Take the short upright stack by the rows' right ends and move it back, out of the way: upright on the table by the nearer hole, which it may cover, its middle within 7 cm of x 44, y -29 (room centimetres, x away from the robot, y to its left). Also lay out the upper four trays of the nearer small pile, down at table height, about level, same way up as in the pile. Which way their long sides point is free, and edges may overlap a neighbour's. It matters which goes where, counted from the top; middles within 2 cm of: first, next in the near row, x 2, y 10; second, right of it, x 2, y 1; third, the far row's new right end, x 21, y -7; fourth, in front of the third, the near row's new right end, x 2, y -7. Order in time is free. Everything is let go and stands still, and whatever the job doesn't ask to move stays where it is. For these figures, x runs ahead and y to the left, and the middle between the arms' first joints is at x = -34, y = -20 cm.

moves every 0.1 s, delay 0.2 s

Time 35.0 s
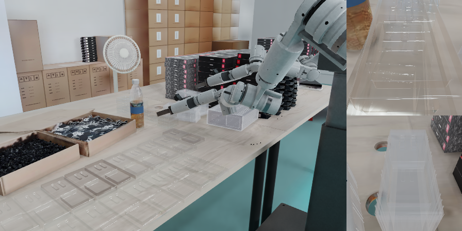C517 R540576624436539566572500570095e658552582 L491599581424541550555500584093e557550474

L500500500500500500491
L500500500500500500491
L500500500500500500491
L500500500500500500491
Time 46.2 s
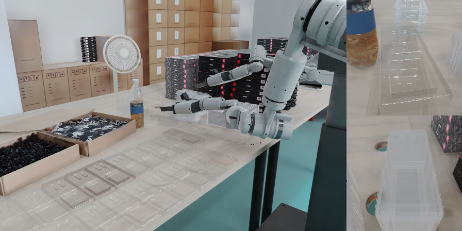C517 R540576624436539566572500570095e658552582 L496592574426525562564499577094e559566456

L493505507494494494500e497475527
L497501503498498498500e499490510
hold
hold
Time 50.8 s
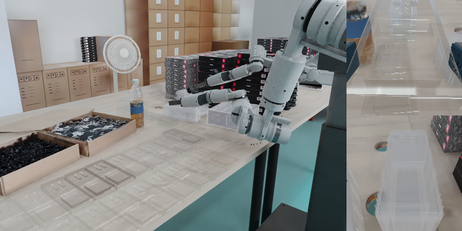C517 R540576624436539566572500570095e658552582 L504583571428526564567500575071e558568452

hold
L503503496e502503496
L511512488e508509488
L521523477499501500500e516517476
L532533464e524523464
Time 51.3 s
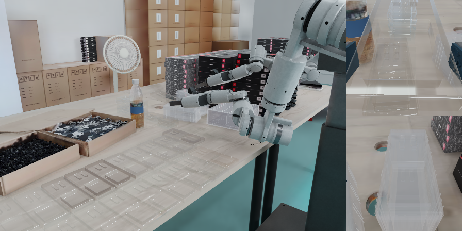C517 R540576624436539566572500570095e658552582 L506585570428525565567500574071e560570449

L541537453498501500500e530524454
L549536445497501500500e537523446
L553532440498501499500e542518441
L556525434498501498500e545512435
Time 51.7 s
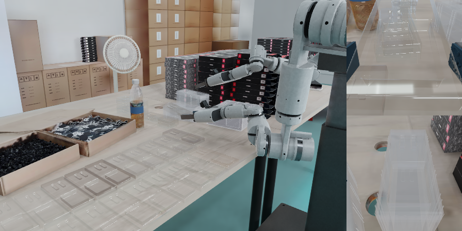C517 R540576624436539566572500570095e658552582 L520597554429526565568502573071e570578434

L556517432e546504434
L552510433499499497500e545497437
L547503437499499497500e541490441
L539497444499499498500e536486448
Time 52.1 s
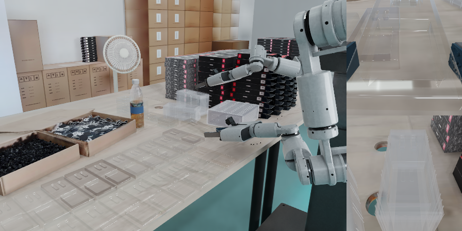C517 R540576624436539566572500570095e658552582 L543606526430529565569502573071e589583408

L531494453499499498500e529485458
L521494466e521487470
L512496480500499499500e513492483
L504499493e505497495
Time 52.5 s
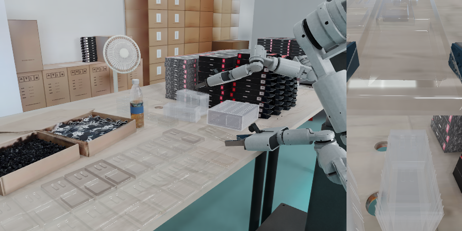C517 R540576624436539566572500570095e658552582 L558604505430531564568501574071e603578388

hold
hold
hold
hold
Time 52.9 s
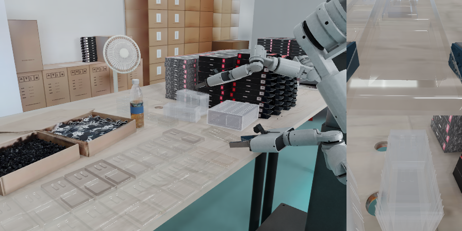C517 R540576624436539566572500570095e658552582 L561604501430532564567501574071e606576384

L501506500498500498500
L501512500496500496500
L500514500496500495500e522495501
L500513500496500495500e525493500
L501511499498499497500
L500509500
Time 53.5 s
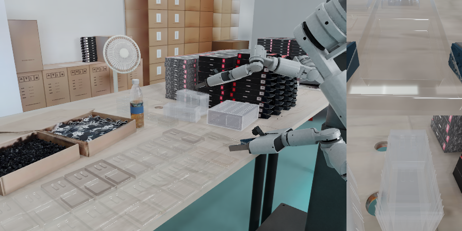C517 R540576624436539566572500570095e658552582 L561608501431539562567500574071e610575384

L500509500
L500509500e508497499
L500506500500501501514e509497499
L500502500500500500507
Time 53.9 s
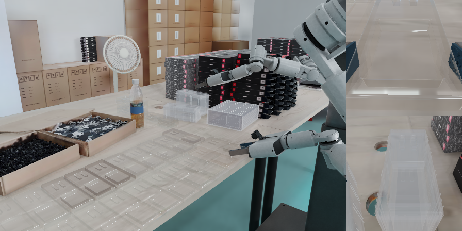C517 R540576624436539566572500570095e658552582 L560612501431540561566500575071e612575385

hold
hold
hold
hold
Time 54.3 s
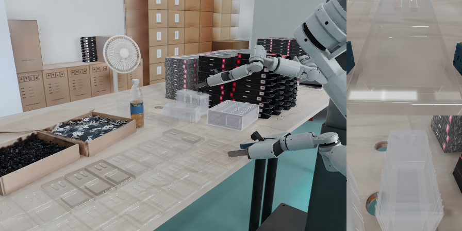C517 R540576624436539566572500570095e658552582 L560612501431540561566500575078e615574385

hold
L500494500
L500488500
L500491499
L499492502
L497489504e513496503
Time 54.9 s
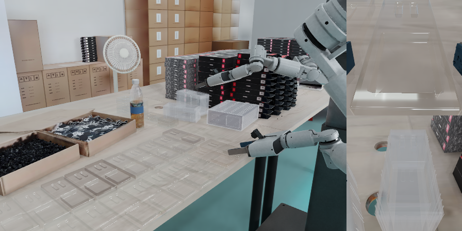C517 R540576624436539566572500570095e658552582 L560610501431540561566500575078e616573385

L497493503e513496502
L496494503501500501516
L494491506502500502516
L493490507502500503508
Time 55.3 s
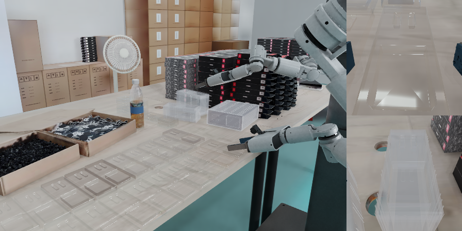C517 R540576624436539566572500570095e658552582 L560607502431540561566500575082e619573386

L493490508502500503500
L493490508503500503500
L493490508503500503500
L493490507502500502500e502501505
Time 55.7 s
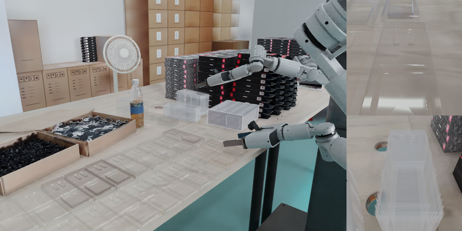C517 R540576624436539566572500570095e658552582 L557602505430535562566500575094e618574388

L493490508502500502500e502501506
L493490508502500503500
L493489508502500503500
L493490507503500503500
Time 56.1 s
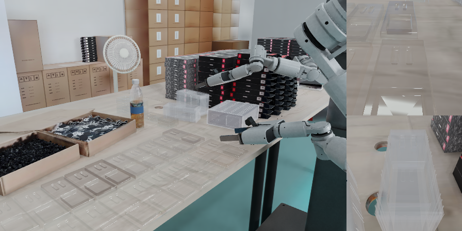C517 R540576624436539566572500570095e658552582 L554598508429531563566500575094e617575390

L493490507503500503500
L496494505
L499498502
hold
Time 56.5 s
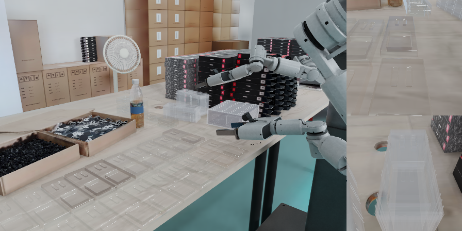C517 R540576624436539566572500570095e658552582 L551594511427525564566500575094e615576392

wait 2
L498502503e498501502
L494507512500501499500e491506511
L488512525e482511522
L481515537499501499500e473514534
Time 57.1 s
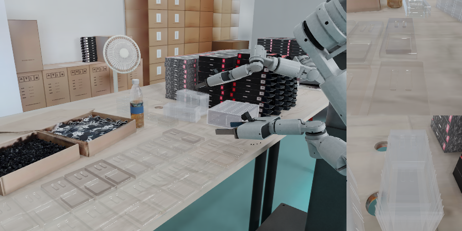C517 R540576624436539566572500570095e658552582 L550594513428525564566500575094e613577394

L474517545498502499500e466514543
L465515551498501498500e460511550
L457512556498500498500e454506558
L452506558498499498500e451499562
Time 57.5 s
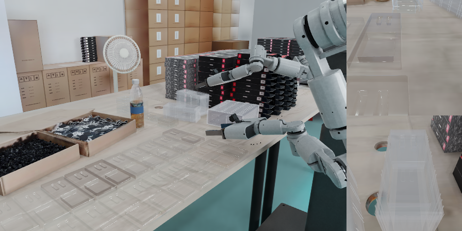C517 R540576624436539566572500570095e658552582 L541602529430528566569500573094e601581409

L448500555498498498500e451491562
L445492553498497498500e452484561
L447486547497496497500e456477557
L450481542498496497500e460473552
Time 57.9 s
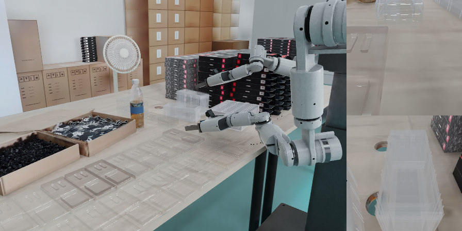C517 R540576624436539566572500570095e658552582 L521605553430533564567500574094e581580434

L456477534499496497500e466472543
L464479525499496498500e474474535
L475483518499497498500e482479525
L485489510e489487514
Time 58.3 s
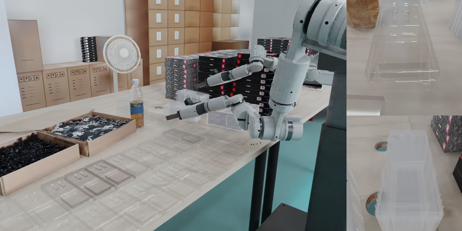C517 R540576624436539566572500570095e658552582 L501598569428538558563500578094e566570454

L495495504e496496504
hold
hold
hold
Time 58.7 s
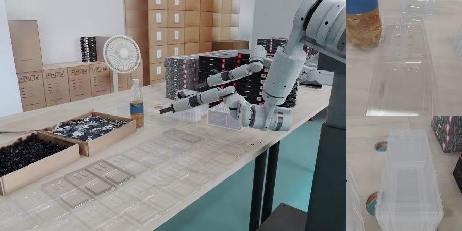C517 R540576624436539566572500570095e658552582 L495594573428540556561500579094e561565460

hold
L498506501
L495511503
L495512504
L495510505e487491505
L496511503e486492504
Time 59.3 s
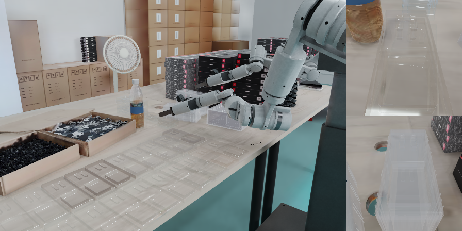C517 R540576624436539566572500570095e658552582 L494598573427540556561500579094e560564460

L496512501
L499511501
L500508501
L500508500
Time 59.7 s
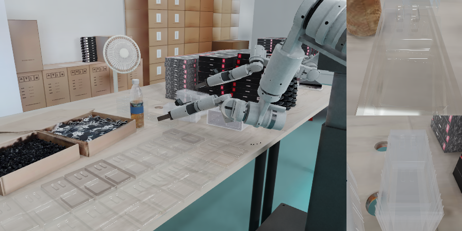C517 R540576624436539566572500570095e658552582 L492603573427541555561500580094e557562462

L500509500
L500505501500500500495e495496502
L501500501500500500495e495497501
L500499500500500500491
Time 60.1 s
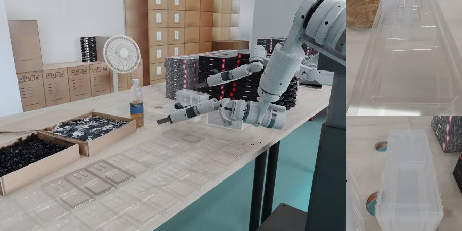C517 R540576624436539566572500570095e658552582 L493606574427541556561500579093e557561462

L500501499500500500491
L500500500500500500491
L500500500500500500491
L500500500500500500491
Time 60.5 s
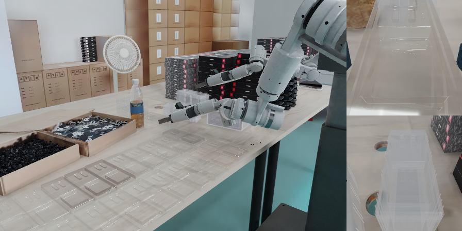C517 R540576624436539566572500570095e658552582 L493606574428540556561500579082e556560463

L500500500500500500491
L500500500500500500491
L500500500500500500491
L500500500500500500491
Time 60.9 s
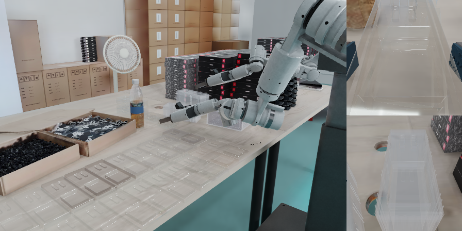C517 R540576624436539566572500570095e658552582 L493606574428540556561500579071e556560463

L500500500500500500495
L500500500500500500495
L500494500500500500495
L500488500500500500506
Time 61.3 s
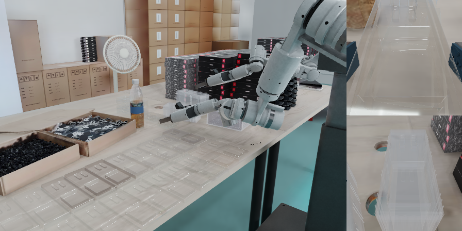C517 R540576624436539566572500570095e658552582 L493606574428540556561500579071e556560463

L500491500
L502492498
L504489497
L503493498
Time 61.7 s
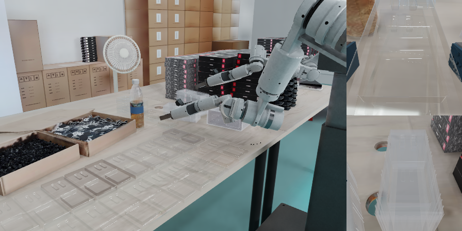C517 R540576624436539566572500570095e658552582 L493602575428540556561500579071e556561462

L504495497
L507492496
L509491495
L509491495
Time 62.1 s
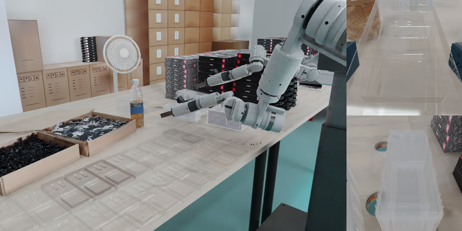C517 R540576624436539566572500570095e658552582 L495598573428540556561500579071e556562460

L509492495
L509492494
L509491494
L506495497
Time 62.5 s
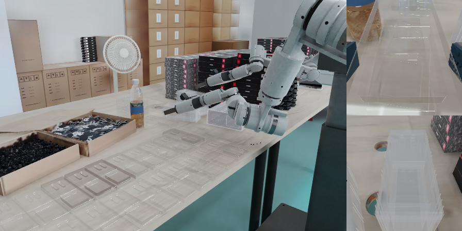C517 R540576624436539566572500570095e658552582 L499594571428540556561500579071e557564458

hold
hold
hold
hold
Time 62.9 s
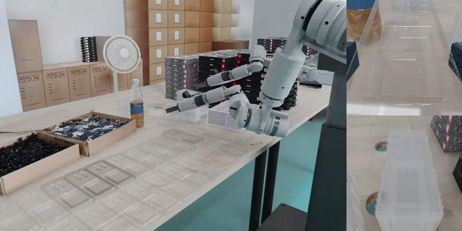C517 R540576624436539566572500570095e658552582 L501592570428540556561499579071e559566456

L508504497e505505496
L531512488499503501500e518517484
L556519476499505501500e533528469
L570520465500505500500e544532458
L568516459500504499500e547528455
L555508461e543520460
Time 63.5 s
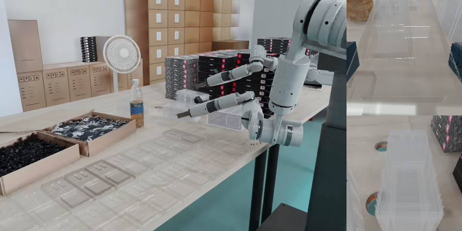C517 R540576624436539566572500570095e658552582 L517598563430540559565501576071e568573449

L534504473e528511474
L514503488e511504489
L502501498
hold
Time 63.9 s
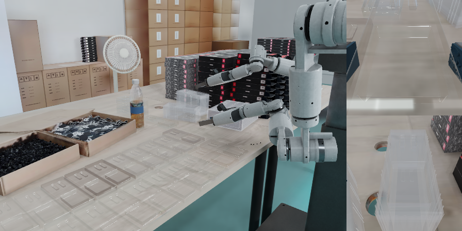C517 R540576624436539566572500570095e658552582 L537601550432540561567500574071e583580436

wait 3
L500506500
L500512500
L500514499
L500511500e511501496
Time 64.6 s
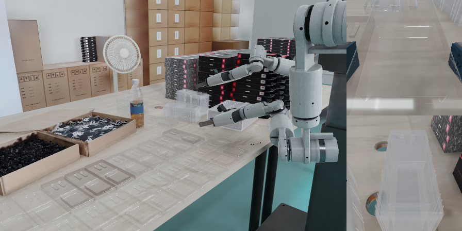C517 R540576624436539566572500570095e658552582 L537602550431540561567501575071e583581435

L500511500e512501496
L501514500
L501508500
L500506500
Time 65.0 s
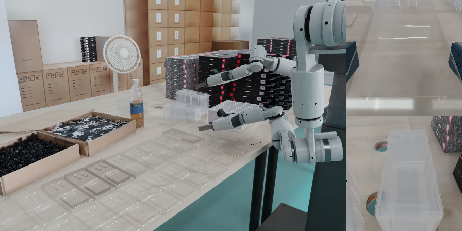C517 R540576624436539566572500570095e658552582 L536607550431540561567501575071e585581434

L500508500
L500510500
L500509500e505500498
L500505500e506500498
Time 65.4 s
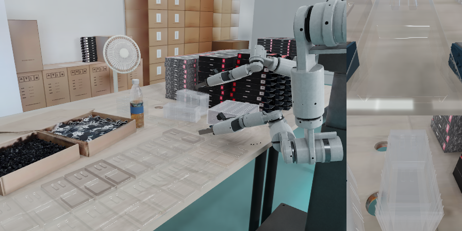C517 R540576624436539566572500570095e658552582 L537611550431540561566501575071e585581434

L500502500500500499514
L500500500500500499507
hold
hold
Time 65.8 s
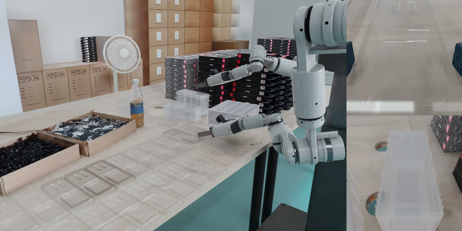C517 R540576624436539566572500570095e658552582 L536613550431540561567501575078e586581433

hold
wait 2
L500494500
L500488500
L500491501
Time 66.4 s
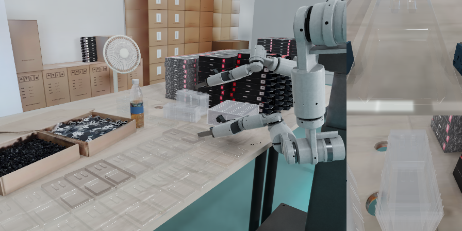C517 R540576624436539566572500570095e658552582 L536612550432540561567500575078e586581433

L499492501
L499489501
L496489504501500500516
L493490506500500500516
